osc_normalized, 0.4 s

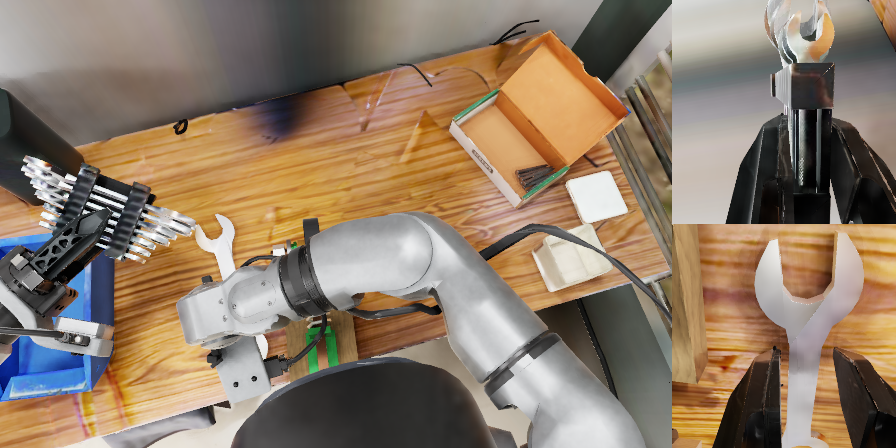R 219 103 13, 14 0 -99, -4 100 -1, 28. L 303 180 211, 54 -84 -3, 12 12 -99, 19. Camera 87 15 698, 30 -8 -95, -27 -96 0

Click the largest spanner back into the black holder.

[0.004, -0.003, 0.033, 0.000, 0.000, 0.000, 1.00, 0.000, 0.000, 0.000, 0.000, 0.000, 0.000, 1.00]
